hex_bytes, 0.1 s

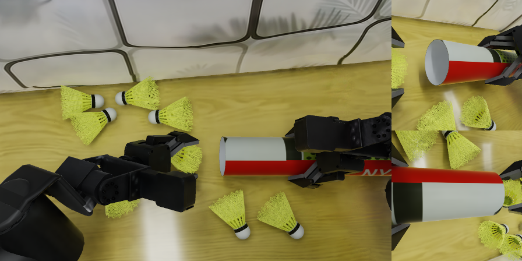R 170 776 203, -52 85 6, -2 -8 100, 66. L -12 762 198, 64 69 35, -3 47 -88, 52. Camera 844, 0 95 31, 100 0 0

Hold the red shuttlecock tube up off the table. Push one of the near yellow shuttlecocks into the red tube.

8378117FE81881B7F6C4E80C7D57C17FA8687DF8A6
